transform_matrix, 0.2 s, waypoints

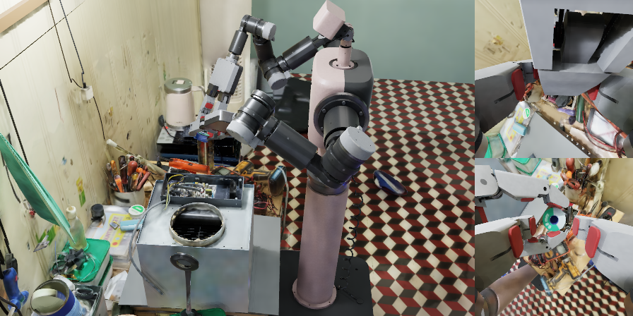R 476 -99 336, 31 43 -85, 55 -81 -21, 82. L 502 -98 306, 64 -51 -58, -77 -43 -47, 46. Camera 123 1552 1344, 12 -82 -56, -99 -14 0
right matrix: 0.775 0.552 0.307 0.476 0.402 -0.806 0.435 -0.099 0.488 -0.214 -0.846 0.336; gripper: 0.082
left matrix: 0.005 -0.771 0.636 0.502 -0.747 -0.426 -0.511 -0.098 0.665 -0.472 -0.578 0.306; gripper: 0.046

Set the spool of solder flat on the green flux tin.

right matrix: 0.772 0.551 0.315 0.475 0.399 -0.807 0.435 -0.107 0.494 -0.210 -0.844 0.346; gripper: 0.081
left matrix: 0.007 -0.772 0.636 0.502 -0.747 -0.427 -0.510 -0.098 0.665 -0.471 -0.579 0.306; gripper: 0.045
